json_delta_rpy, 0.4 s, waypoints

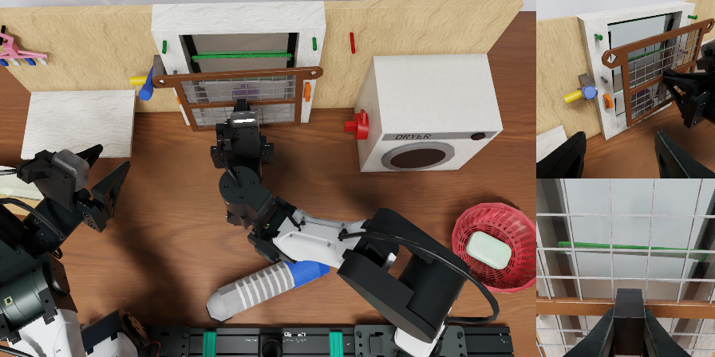R 378 51 214, 100 4 -3, 4 -100 4, 16. L 256 237 301, 84 -50 -20, -51 -86 -1, 47. Camera 13 8 914, 33 0 -94, 0 -100 0

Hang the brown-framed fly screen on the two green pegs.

{"right": {"position": {"x": 8.6, "y": -0.9, "z": 15.7}, "rotation": {"roll": 2.0, "pitch": -1.3, "yaw": -1.2}, "grip": 0.00}, "left": {"position": {"x": -0.1, "y": -0.1, "z": 0.1}, "rotation": {"roll": 0.0, "pitch": 0.0, "yaw": -0.1}}}
